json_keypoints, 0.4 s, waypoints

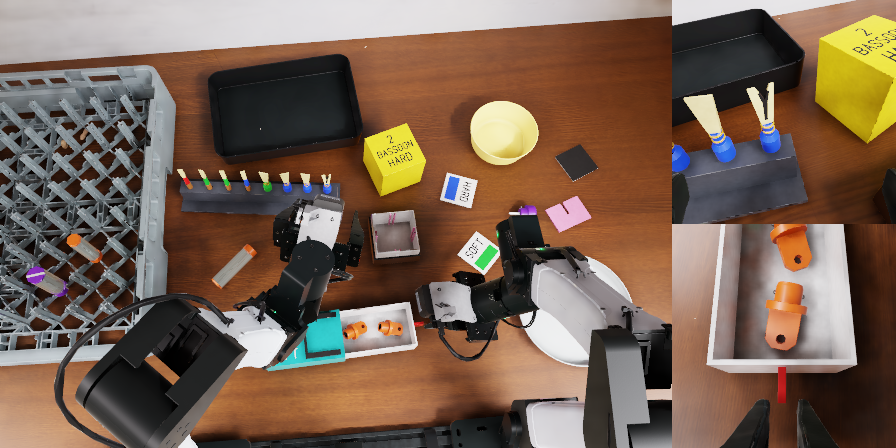R 184 -142 42, -3 67 -74, 100 6 1, 15. L 361 11 88, 90 -26 -36, -29 -95 -4, 92. Camera 21 11 915, 36 -2 -93, -8 -100 -1
{"right": {"points": [188.4, -222.3, 131.1, 166.9, -142.6, 42.2, 201.7, -140.6, 42.5]}, "left": {"points": [253.3, 42.0, 131.0, 344.4, -42.8, 85.8, 377.3, 63.9, 90.1]}}

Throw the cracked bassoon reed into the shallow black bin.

{"right": {"points": [188.2, -221.7, 131.7, 166.7, -142.9, 42.1, 201.8, -140.8, 42.3]}, "left": {"points": [260.9, 42.7, 112.4, 356.2, -38.3, 69.1, 383.3, 70.2, 70.4]}}
